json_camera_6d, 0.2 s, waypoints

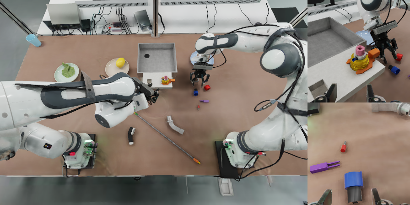R 332 -127 987, -7 93 36, -98 -13 14, 57. L 3 -80 719, 54 -43 72, 78 58 -23, 42. Camera 937, -1 -35 -94
{"right": {"position": [0.332, -0.127, 0.987], "rotation": [-0.175, 0.343, -0.923, -0.982, -0.131, 0.137], "gripper": 0.057}, "left": {"position": [0.003, -0.080, 0.719], "rotation": [0.320, -0.686, -0.653, 0.779, 0.583, -0.231], "gripper": 0.042}}

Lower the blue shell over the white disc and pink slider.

{"right": {"position": [0.328, -0.129, 0.983], "rotation": [-0.137, 0.324, -0.936, -0.987, -0.124, 0.101], "gripper": 0.058}, "left": {"position": [0.003, -0.080, 0.719], "rotation": [0.320, -0.686, -0.653, 0.779, 0.583, -0.231], "gripper": 0.042}}
